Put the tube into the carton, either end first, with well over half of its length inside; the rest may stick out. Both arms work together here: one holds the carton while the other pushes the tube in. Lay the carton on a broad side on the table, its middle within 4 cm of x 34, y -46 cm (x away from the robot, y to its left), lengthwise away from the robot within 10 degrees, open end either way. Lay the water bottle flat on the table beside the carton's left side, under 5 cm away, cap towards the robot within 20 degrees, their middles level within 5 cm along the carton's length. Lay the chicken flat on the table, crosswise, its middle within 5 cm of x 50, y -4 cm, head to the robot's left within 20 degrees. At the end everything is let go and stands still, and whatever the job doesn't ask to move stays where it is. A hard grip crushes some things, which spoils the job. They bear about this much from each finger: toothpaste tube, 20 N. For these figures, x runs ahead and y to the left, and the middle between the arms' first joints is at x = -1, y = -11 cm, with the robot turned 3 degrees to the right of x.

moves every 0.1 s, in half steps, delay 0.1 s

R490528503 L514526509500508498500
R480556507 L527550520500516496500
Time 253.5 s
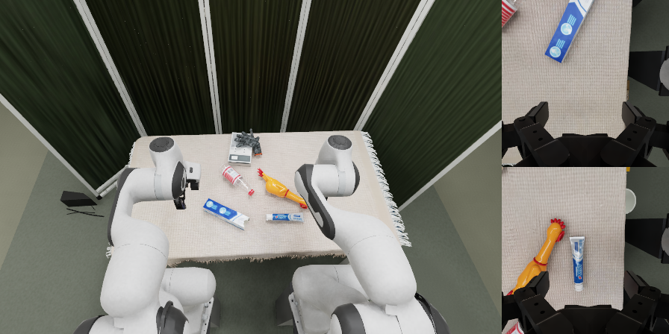C557 R571738375501600499501499400085e571653257 L443738371502600500504500400085e448654253

R473572509 L533566524500520494500
R463592508 L543584526498522492500
R458602508 L546594529499524490500
R454606507 L548598531499526490500
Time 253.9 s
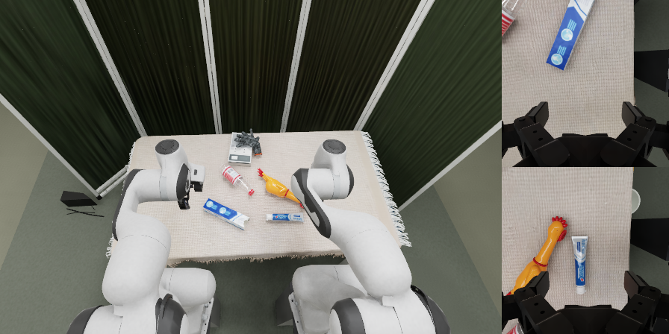C557 R568746377502600500503500400085e571652261 L447745374503600500496500400085e446652257

R462586504 L537580524499522490500
R462586504498502504500 L537580526497522490500
R462588506 L538582528499522490500
R458596508 L542590530499526490500
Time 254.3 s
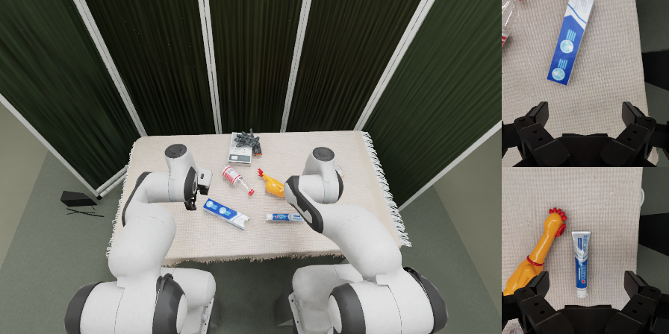C557 R564758378502600500503500400085e571649268 L452756378507600499485500401085e445648267

R464582504 L537576524498520492500
R462588504 L537580524496522492500
R462590506 L538584528497522490500
R460596506 L540586530497524490500
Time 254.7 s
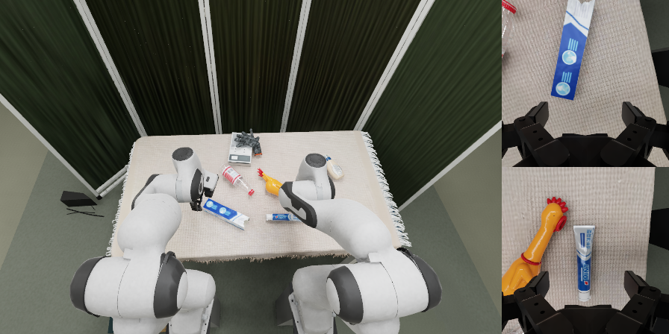C557 R560769380501600500504500400085e570647277 L458766381510599498475500403085e445646278

R464584502 L532576528496520492500
R472562498 L530568530496518494500
R480538497 L526560530498516494500
R486520497 L524552529498516494500
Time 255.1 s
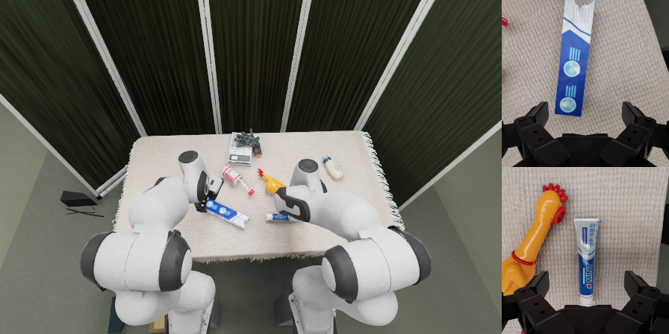C557 R556779381501600499504499400085e569646287 L462776383513599495466500406085e446645290

R488510497 L521548525498514494500
R488506497 L517542523498512496500
R490506497 L515536521498508496500
R492506498 L513532519500508496500
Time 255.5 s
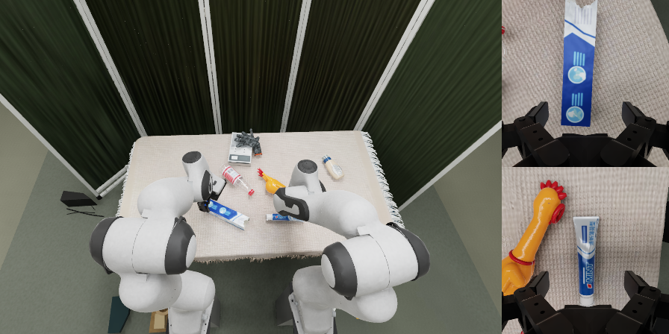C557 R555780381501600499503499400085e569645289 L465781386514599494460500408085e447646298

R496506498 L513528517500508496500
R500504498 L511528515500508496500
L511528515500506498500
L509524513
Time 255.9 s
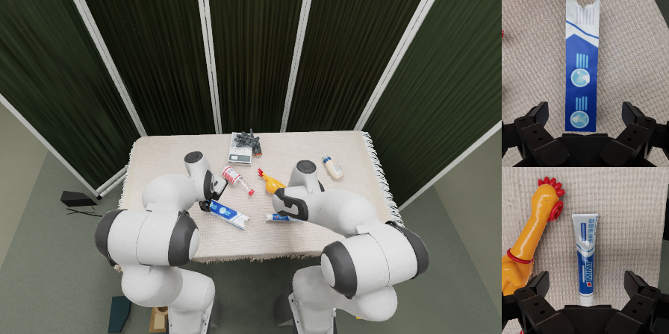C557 R555781381500600499502499400085e569645290 L467784387515599493457500410085e448646302

L507518510
L505514510
L504510508
L504510508
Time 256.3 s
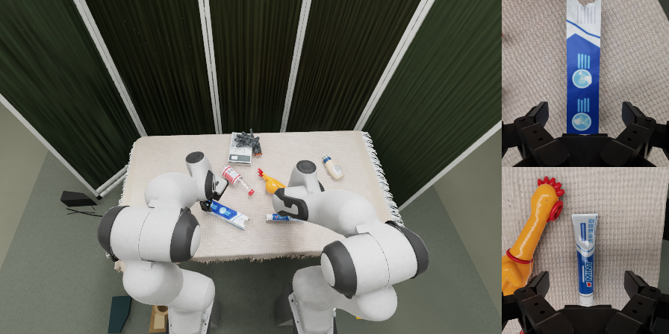C557 R555781380500600499502499400085e569645290 L467785388515599492457500410085e449647304

L504510506
L502510506
L502508504
L500504502
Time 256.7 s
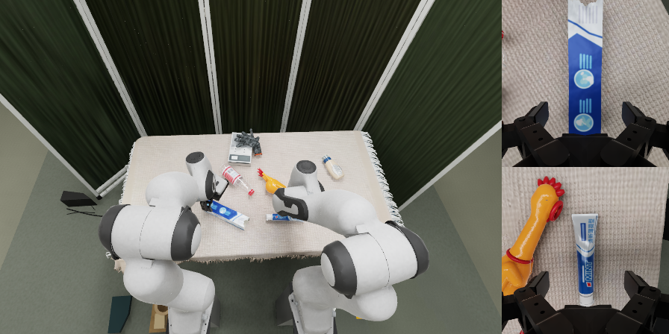C557 R555781380500600499502499400085e569645290 L468786388515599493456500410085e449647305

hold
hold
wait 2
L500528498
L502556498
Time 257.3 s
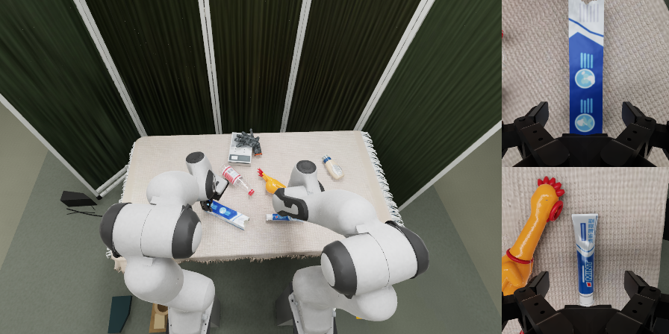C557 R555781380500600499502499400085e569645290 L468787389516599493456500410085e449647307

L500556496
L498568494
L498566494
L500562496
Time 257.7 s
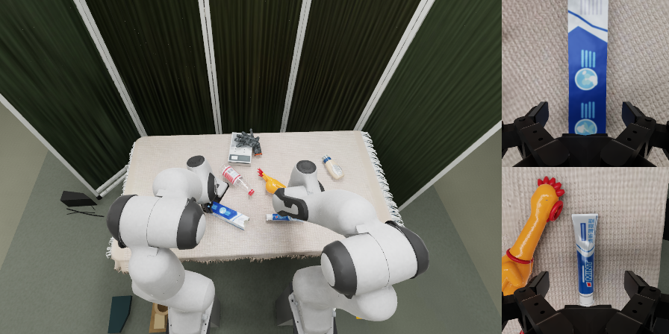C557 R555781381500600499502499400085e569645290 L468794389516598493456501410085e451649313

L502550496
L504542498
L508534500
L508528500
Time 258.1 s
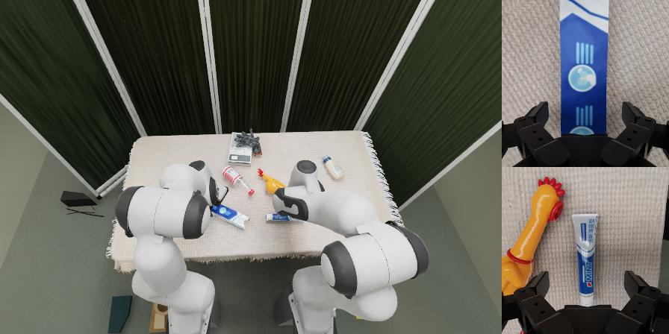C557 R555781381500600499502499400085e569645290 L467802388515599493456500410085e453651319

L510526503
L508518502
L508518502
L508518502
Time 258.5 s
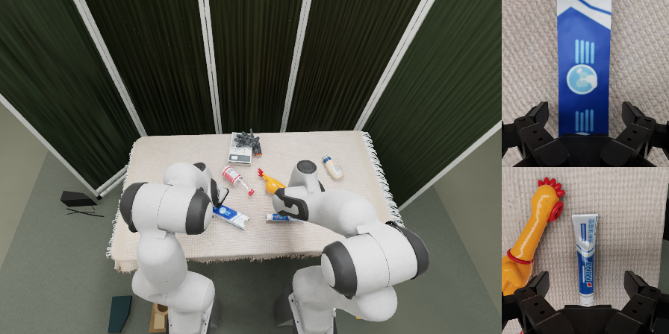C557 R555781381500600499502499400085e569645290 L467805388515599493456500410085e454653322

L508520500
L508518500
L506512500
L506508502
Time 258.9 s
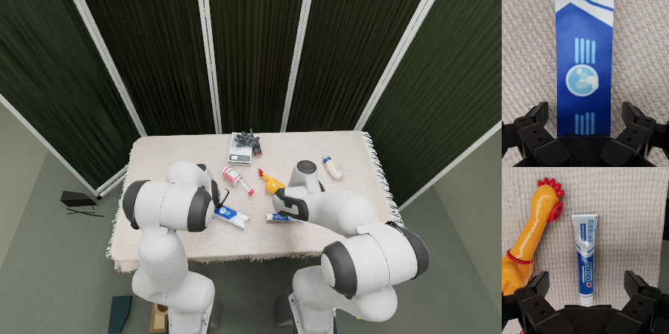C557 R555781380500600499502499400085e569645290 L467807388515599493456500410085e454654324

L506504502
L506502502
L506502500500500498460
L504502500500500498460
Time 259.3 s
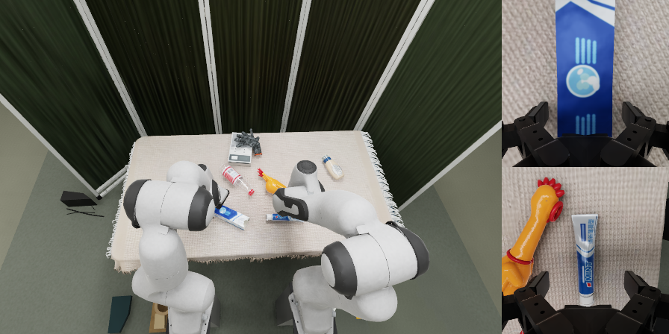C557 R555781380500600499502499400085e569645290 L468808388515599493456500410083e454654325

L502502500500500498460
L498502500500500498460
L498500500500500500460
L498500500500500500460
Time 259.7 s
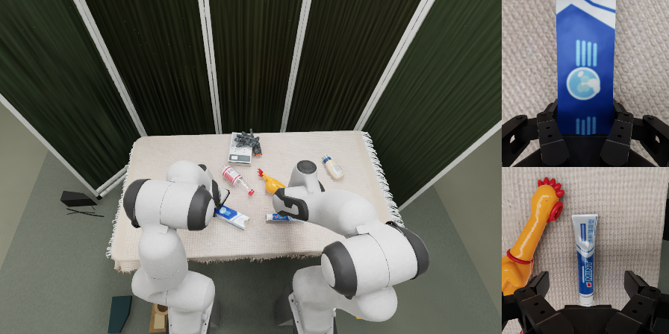C557 R555781380500600499502499400085e569645290 L468808388516598493456501410053e454654325

L500500500500500500460
L500500500500500500460
hold
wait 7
R526514499502500502460 L508476494500494502490
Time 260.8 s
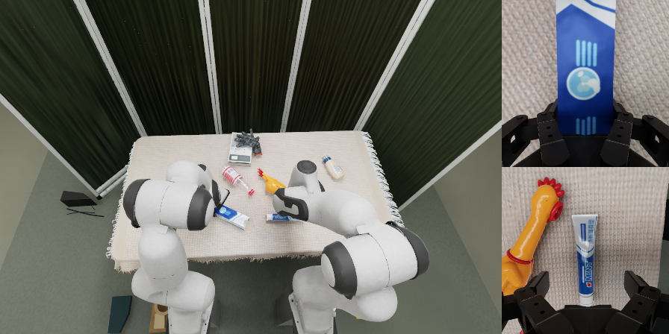C557 R555781380500600499502499400085e569645290 L468808388516598493456501410052e454654325

R552528501502500502460 L517450491502486504490
R558532501502500500460 L519442489502484504490
R570542502500500500460 L531442480502478508490
R574550506500498498460 L536450464502472508490
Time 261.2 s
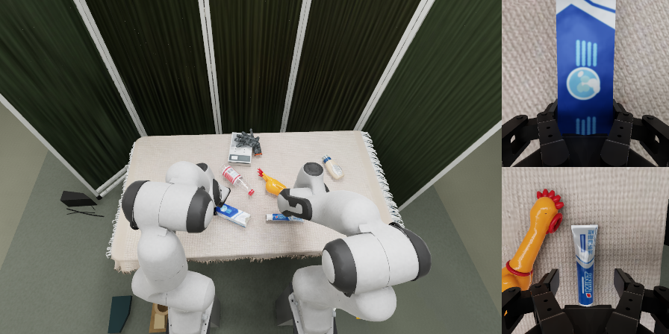C557 R561783380499600500502500400058e570645291 L469805390515599495460502408052e454653323

R580556509500498498460 L541462454501466510490
R576572508500498498464 L541472450501462512490
R566582508498498498473 L541480454503462514490
R554584507498496498483 L536484458503464512490
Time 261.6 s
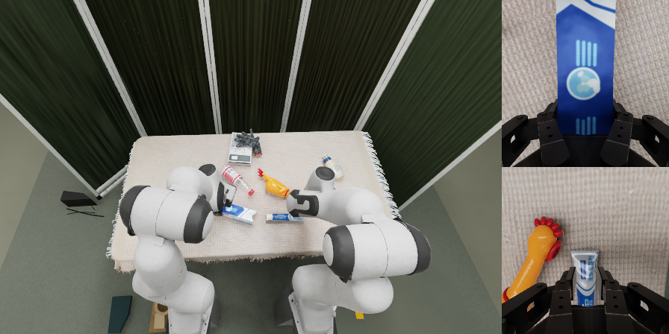C557 R572789380499600501501501400021e571646297 L475801387512599497474501403052e455651317

R534568508496496498492 L526486465503472510490
R520564509 L524484467502474508490
R509558513 L522484469502474508490
R505554516 L524484471504474508490
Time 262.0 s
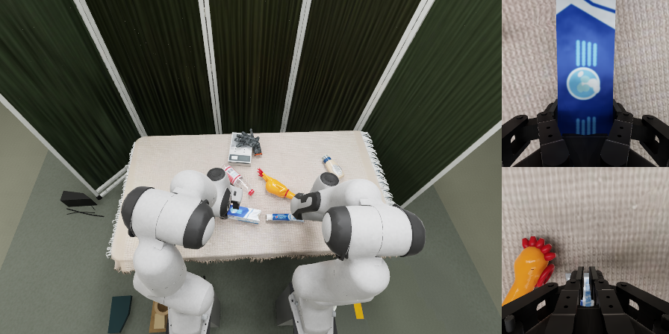C557 R578798379499600500502500400008e573647307 L480801384507600499487500401052e456650315

R505548516 L522484471504476508490
R505544516 L520482473504480506490
R503538518 L515482475502482506490
R503534518 L511482477502484504490
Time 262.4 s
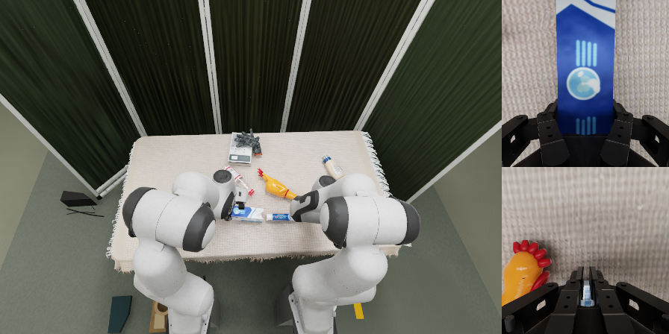C557 R578803379499600500502500400008e573648314 L483800382504600500497500400052e457650314

R503530518 L507490478502488504490
R501530518 L503496478502492504490
R501528516 L501502480
R501526516 L499504482
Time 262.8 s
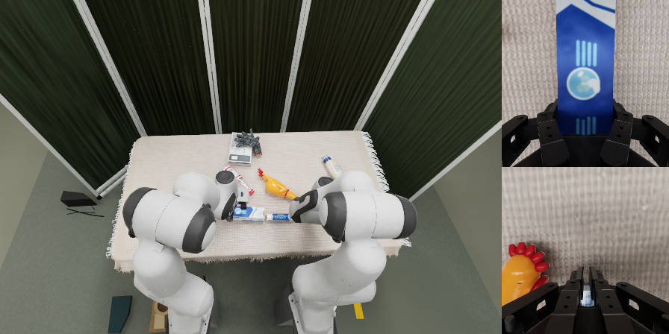C557 R578806379499600500502500400008e573649317 L485800381503600500501500400052e457650314

R501522516 L501502484
R501518516 L501502486
R501514516 L501500486
R501512516 L503500488
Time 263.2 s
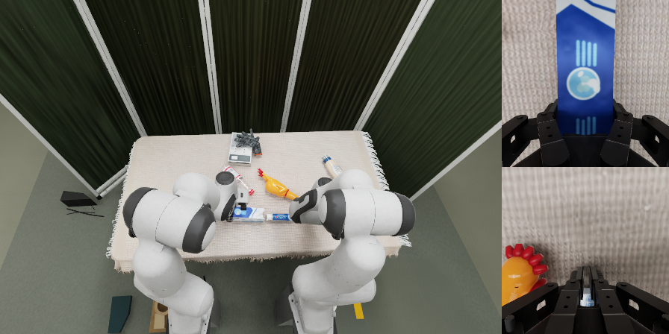C557 R579807379499600500503500400008e573650319 L484801381503600500501500400052e457650314

R499512514 L503500488
R499510510 L503500488
R498508504 L501498488
L500498492
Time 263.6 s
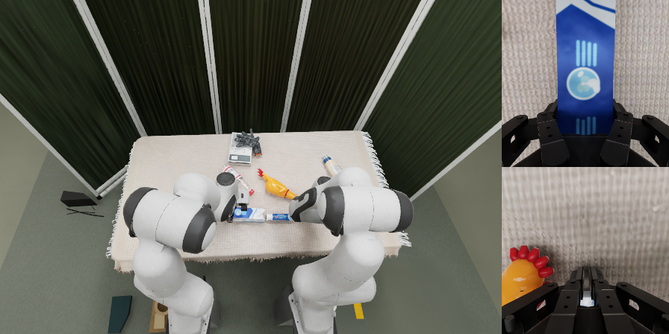C557 R579809381500600499503499400008e574651322 L485801380502600501502501400052e457650314

L498496496
R498496498 L496494500
R498494500 L494494502
R498494500 L496494502
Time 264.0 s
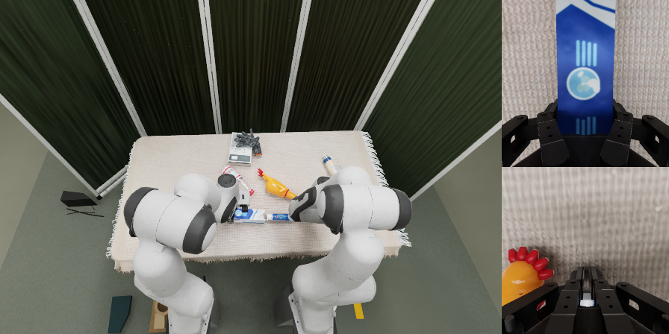C557 R579809381500600499503499400008e574652323 L485801379502600501503501400052e457650313

R498494500 L498494500
R498494498 L500496498
R498494498
R500494498
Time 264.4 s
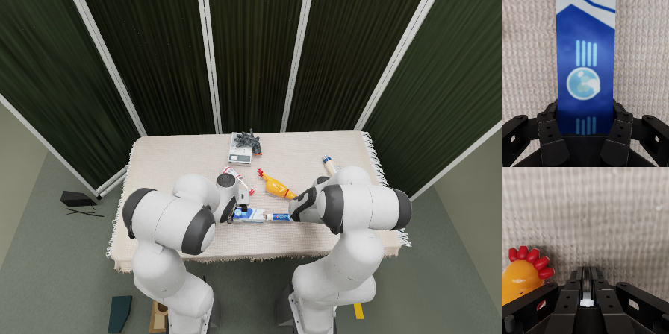C557 R579809381500600499503499400008e574652323 L485801379502600501503501400052e457650313

R500496498
R500496496
R500498496
R500500494
